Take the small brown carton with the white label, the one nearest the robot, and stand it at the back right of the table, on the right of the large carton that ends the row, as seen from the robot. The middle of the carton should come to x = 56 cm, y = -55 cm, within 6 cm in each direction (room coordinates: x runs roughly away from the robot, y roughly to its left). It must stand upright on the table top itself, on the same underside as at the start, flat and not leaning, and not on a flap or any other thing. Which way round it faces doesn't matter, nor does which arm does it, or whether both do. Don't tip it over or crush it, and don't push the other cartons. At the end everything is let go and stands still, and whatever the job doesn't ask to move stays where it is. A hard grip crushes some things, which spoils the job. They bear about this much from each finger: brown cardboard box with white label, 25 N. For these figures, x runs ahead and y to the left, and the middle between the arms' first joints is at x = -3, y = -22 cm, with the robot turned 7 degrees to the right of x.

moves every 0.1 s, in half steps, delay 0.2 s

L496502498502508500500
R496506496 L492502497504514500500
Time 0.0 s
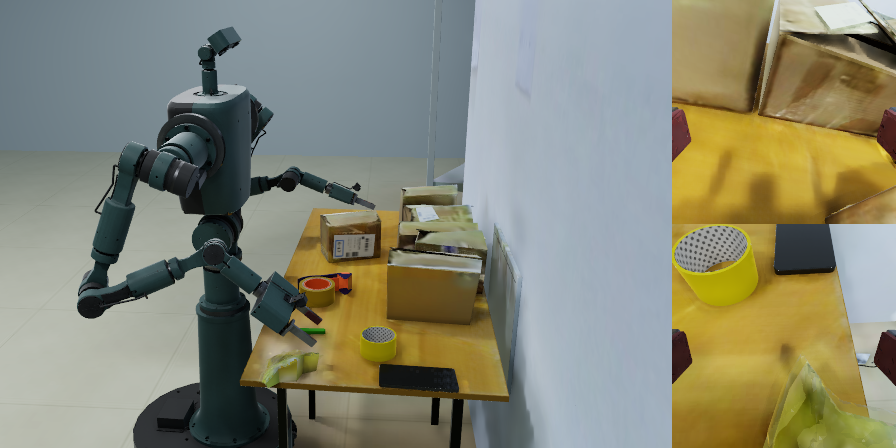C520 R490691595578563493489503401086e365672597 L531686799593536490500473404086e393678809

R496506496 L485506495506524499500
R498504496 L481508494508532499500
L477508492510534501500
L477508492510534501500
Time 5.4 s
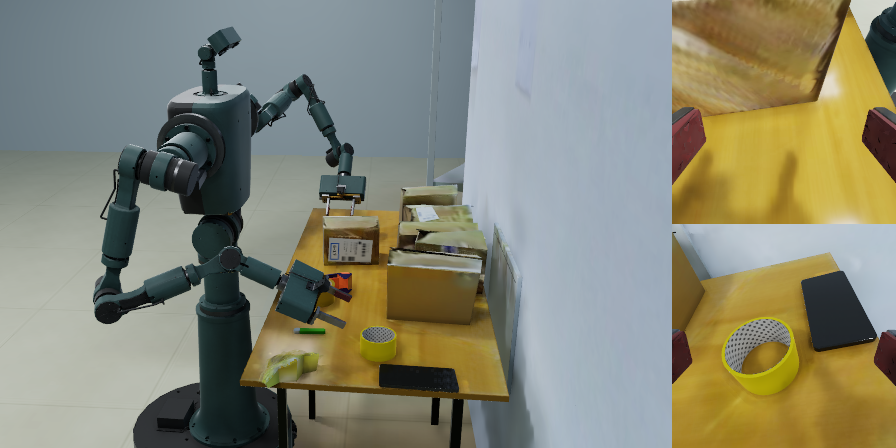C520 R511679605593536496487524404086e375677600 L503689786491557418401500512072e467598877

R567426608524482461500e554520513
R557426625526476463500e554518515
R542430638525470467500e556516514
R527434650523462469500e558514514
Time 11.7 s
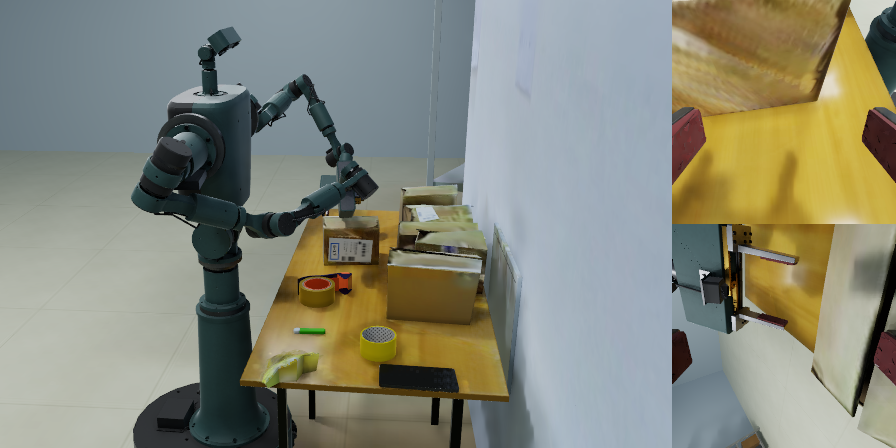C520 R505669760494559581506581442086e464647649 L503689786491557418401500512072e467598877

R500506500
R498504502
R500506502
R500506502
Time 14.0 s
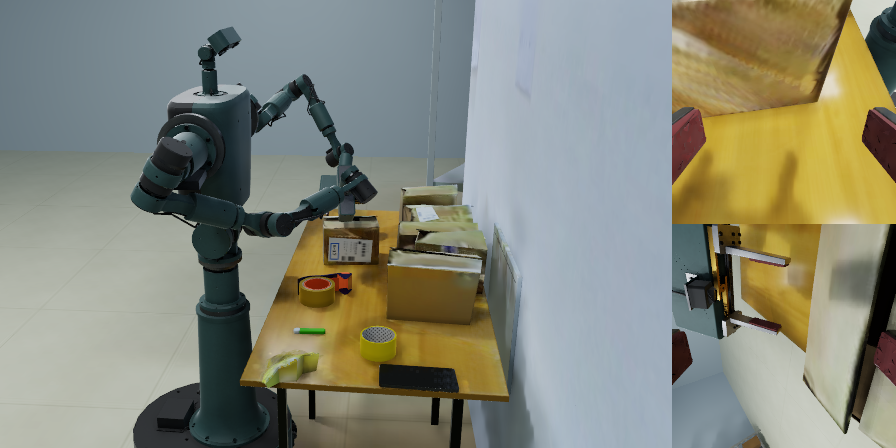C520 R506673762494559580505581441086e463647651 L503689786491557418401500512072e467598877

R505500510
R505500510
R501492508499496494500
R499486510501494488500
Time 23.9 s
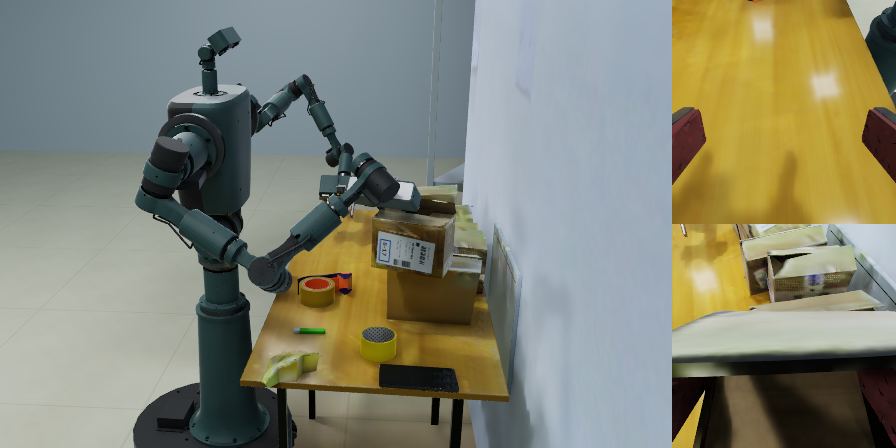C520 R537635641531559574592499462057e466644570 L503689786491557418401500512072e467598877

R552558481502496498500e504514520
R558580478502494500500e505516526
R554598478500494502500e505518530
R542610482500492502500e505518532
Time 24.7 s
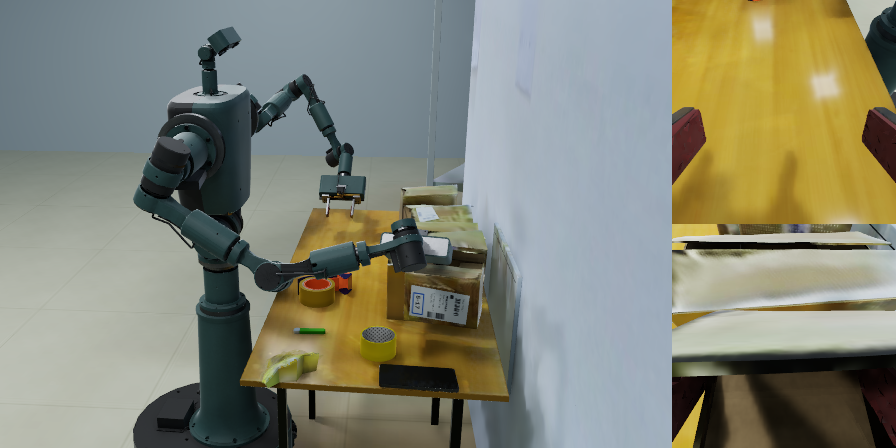C520 R554671634524559577596498472057e467650579 L503689786491557418401500512072e467598877

R496548502e499508512
R498518502e503502506
hold
hold
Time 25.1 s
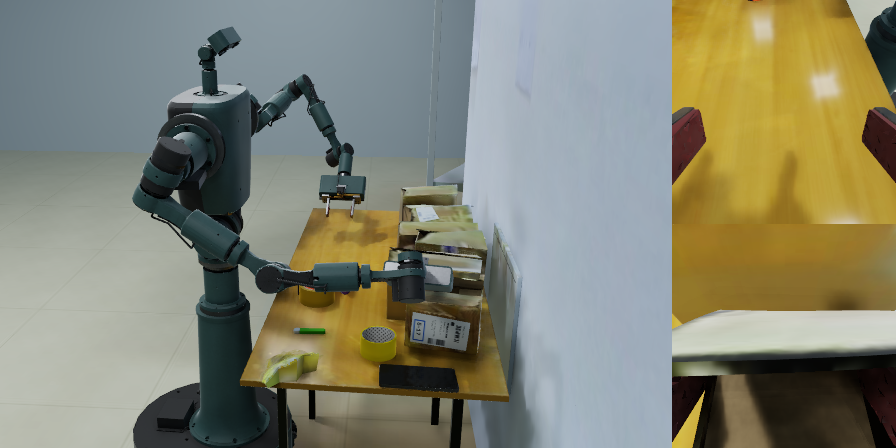C520 R554682634521560577597499474057e467652582 L503689786491557418401500512072e467598877

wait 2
R500504500500498500500
R500506500
R500506500
R500506500
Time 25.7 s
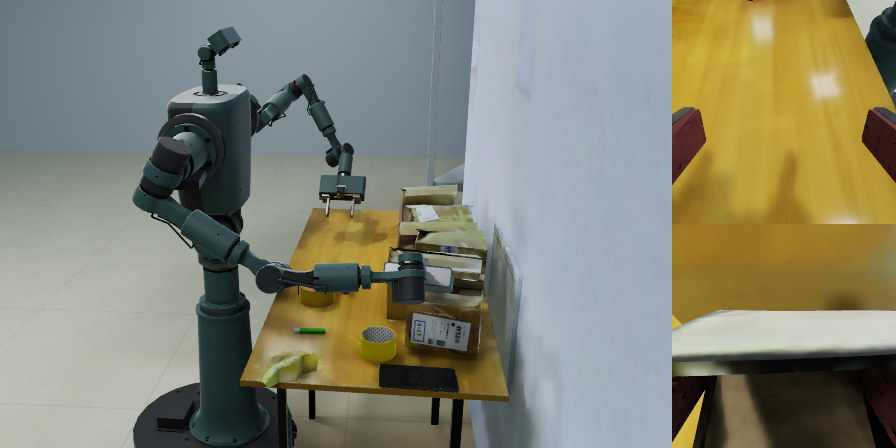C520 R554683634521560578597499475057e467652582 L503689786491557418401500512072e467598877

R500506500
R500506500
R500506500
R500508500
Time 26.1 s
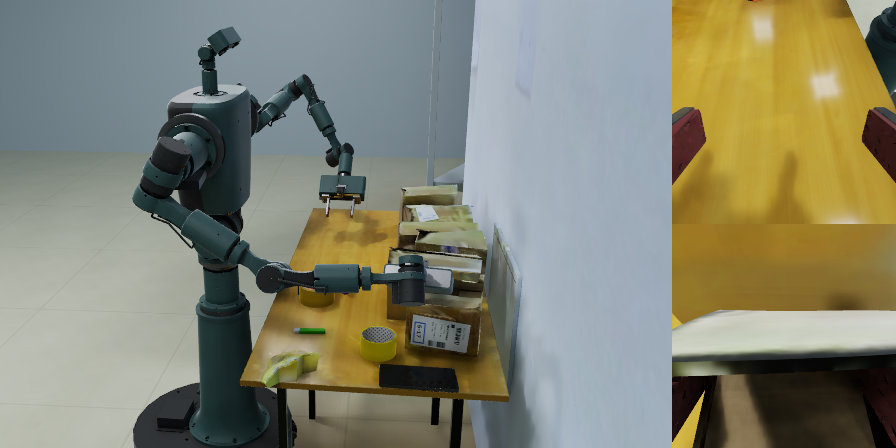C520 R554684634521560578597499475057e467652582 L503689786491557418401500512072e467598877

R500508500
R500506500
R500506500500498502500
R500506500
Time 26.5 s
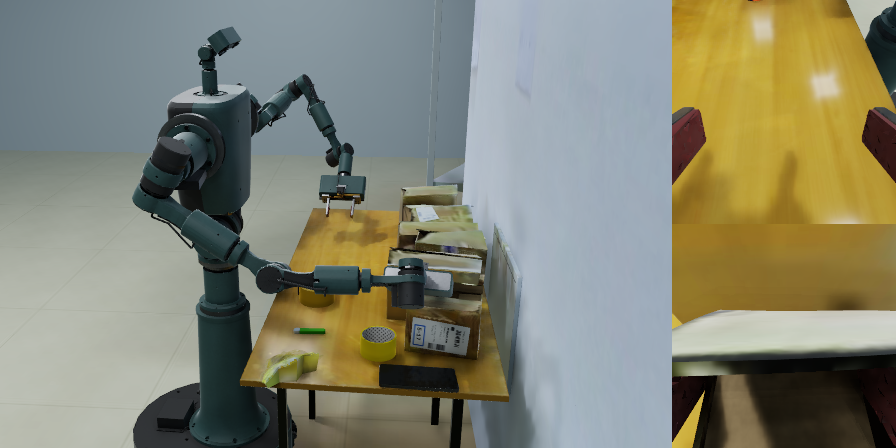C520 R554685634521560578597499475057e467652582 L503689786491557418401500512072e467598877

hold
hold
hold
hold
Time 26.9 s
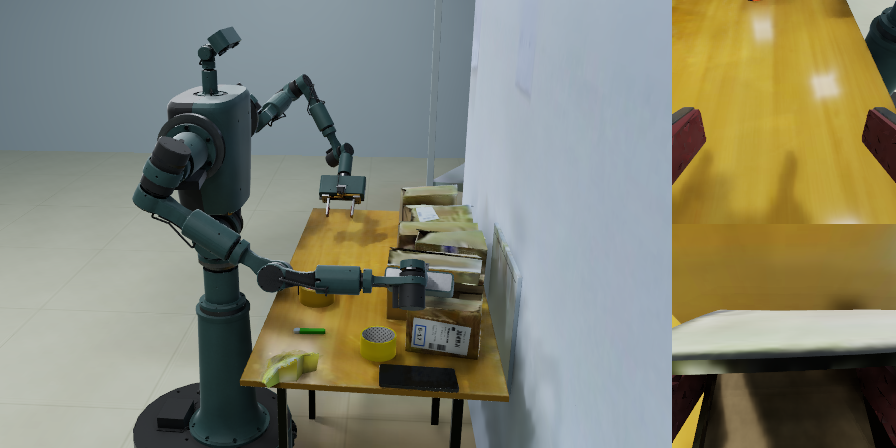C520 R554686634520559578597500476057e468652583 L503689786491557418401500512072e467598877

R500500498500502498521
R500500498500502498521
R494484481500502500511
R490468461
R489462451
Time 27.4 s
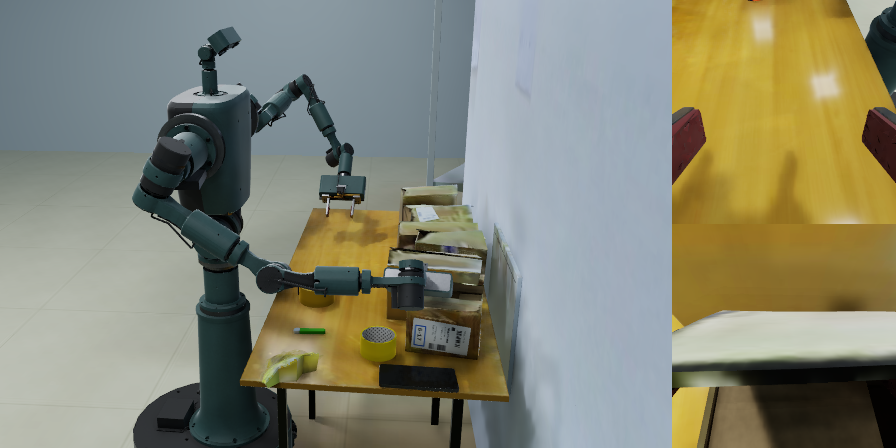C520 R553685633520559578597499475078e467652581 L503689786491557418401500512072e467598877

R489462451
R496458476
R500456500
R504458520
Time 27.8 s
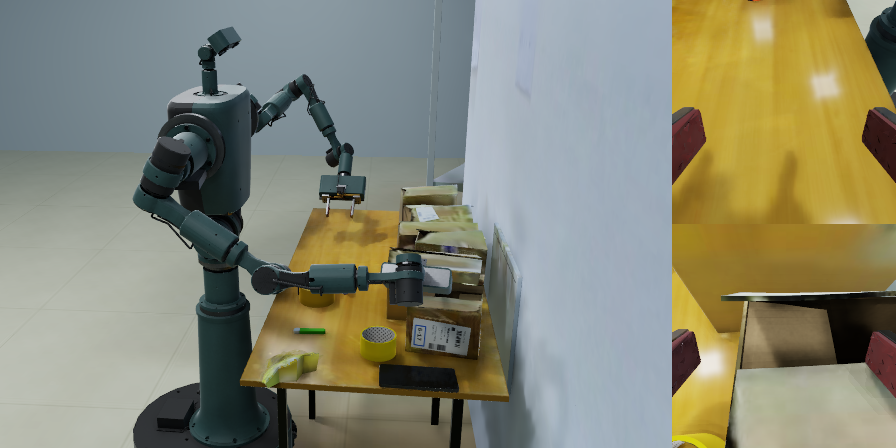C520 R552677624521559578597500474078e466650577 L503689786491557418401500512072e467598877

R507462529
R507484529
R507504525
R504508516
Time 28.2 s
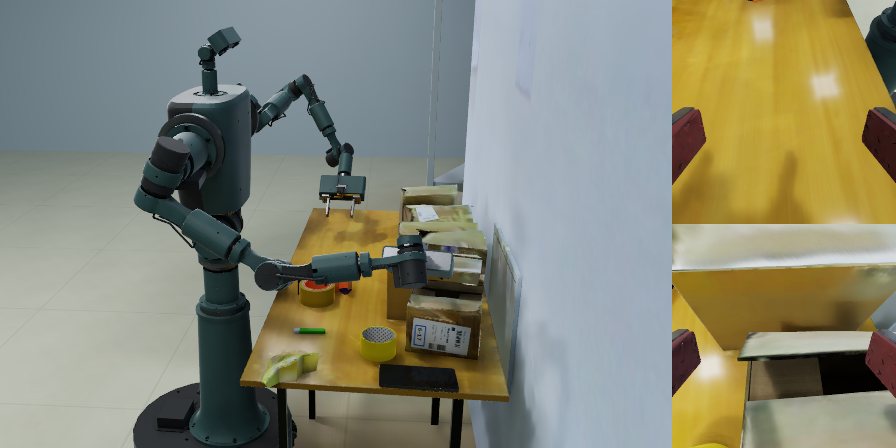C520 R553669629521559578597499475078e468648578 L503689786491557418401500512072e467598877

R503512514
R506518516
R503512512
R500512502
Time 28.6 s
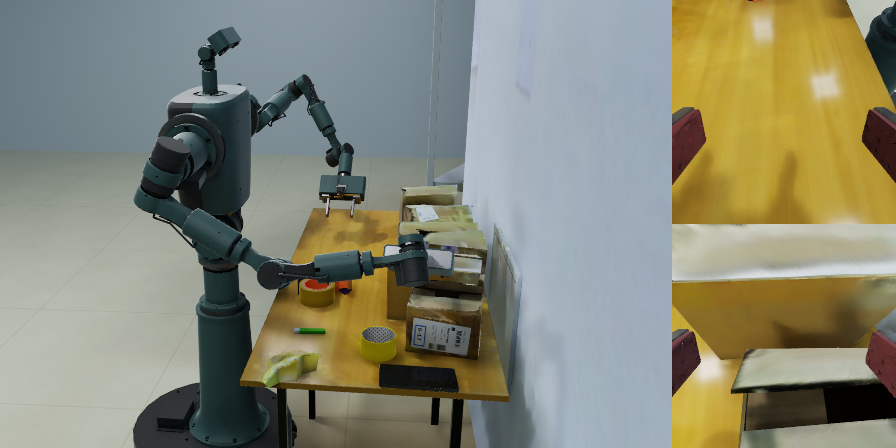C520 R554672633521559578597499474078e469649580 L503689786491557418401500512072e467598877

R498520496
R497522490
R497520486
R497520486
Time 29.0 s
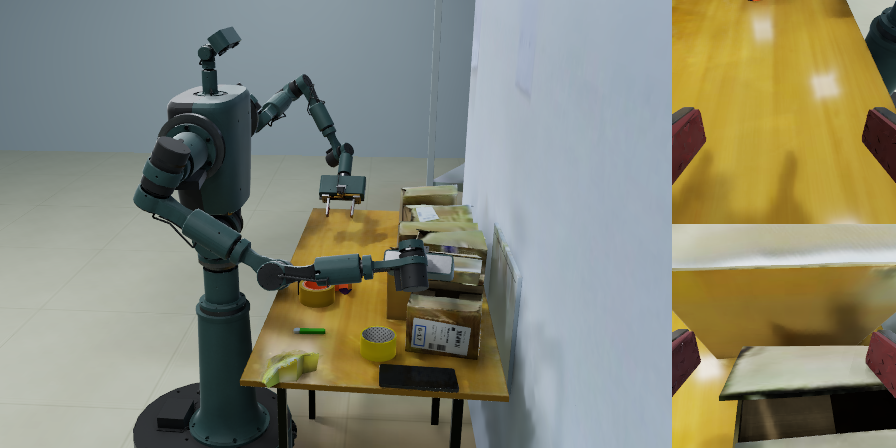C520 R554676633521559578597499475078e468650580 L503689786491557418401500512072e467598877

R497520486
R497498486
R497476486
R496454480
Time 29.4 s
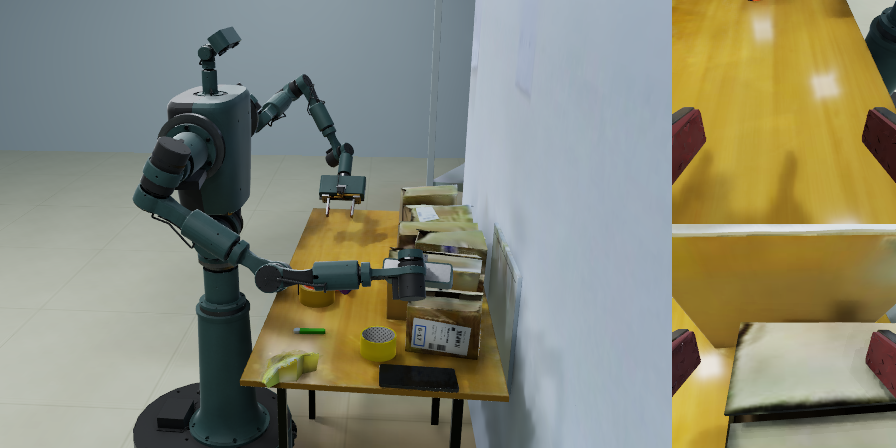C520 R553679630520560578597499475078e467650579 L503689786491557418401500512072e467598877

R493440475
R493434473
R493434475
R497462486
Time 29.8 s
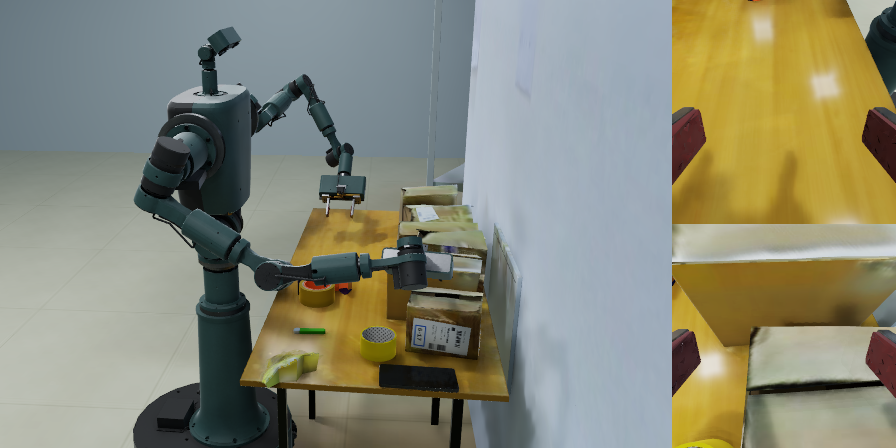C520 R552668626520559578597500475078e468648576 L503689786491557418401500512072e467598877

R500490496
hold
hold
hold
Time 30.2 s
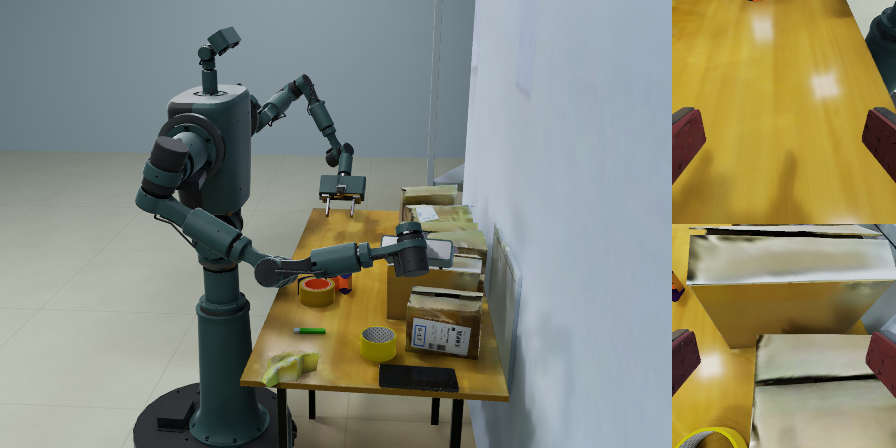C520 R551662624521559578597499475078e468645575 L503689786491557418401500512072e467598877

hold
hold
hold
hold
hold
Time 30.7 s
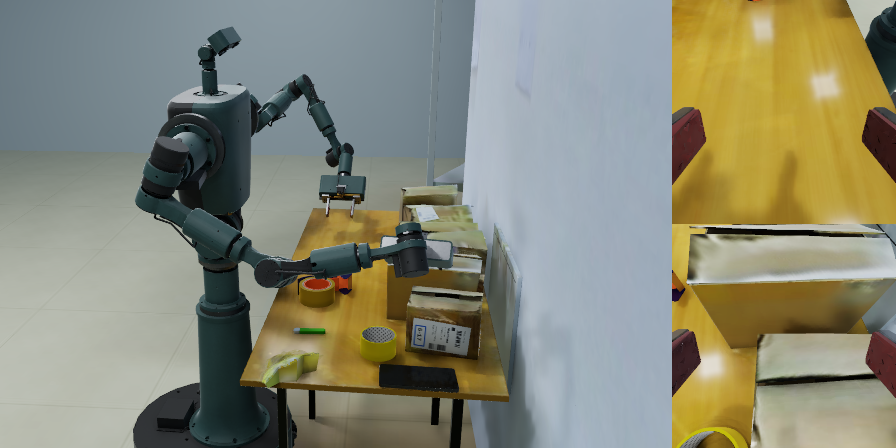C520 R551662624521559578597499475078e468645575 L503689786491557418401500512072e467598877

hold
hold
hold
hold
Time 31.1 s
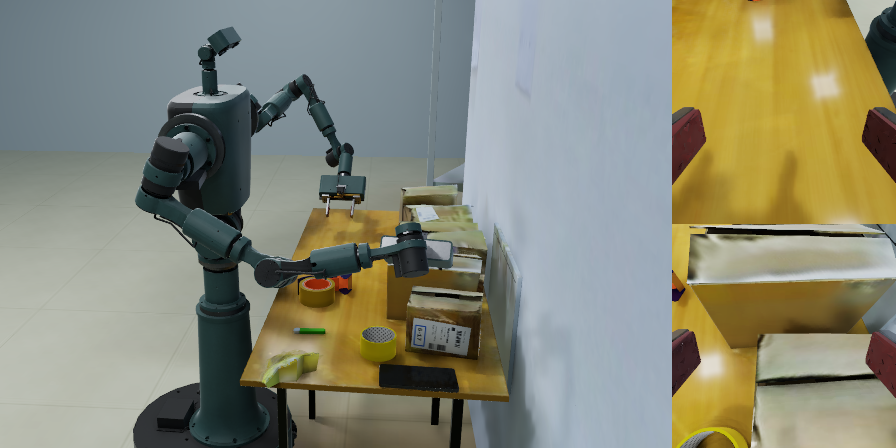C520 R551662624521559578597499475078e468645575 L503689786491557418401500512072e467598877

hold
hold
hold
hold
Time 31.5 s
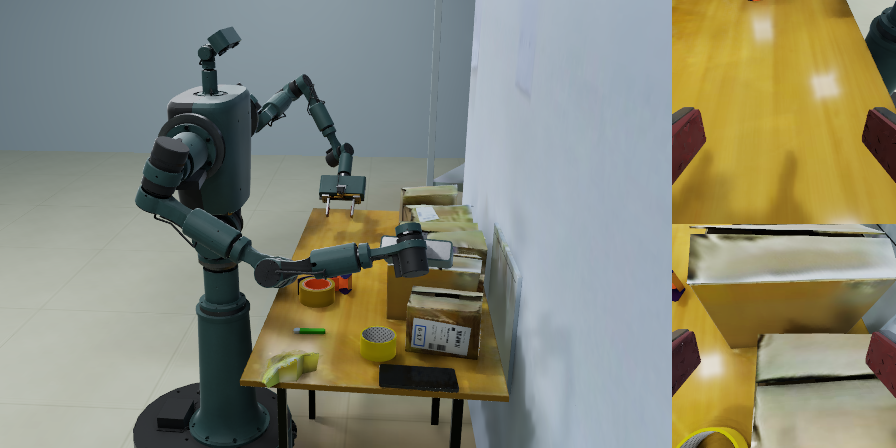C520 R551662624521559578597499475078e468645575 L503689786491557418401500512072e467598877

done
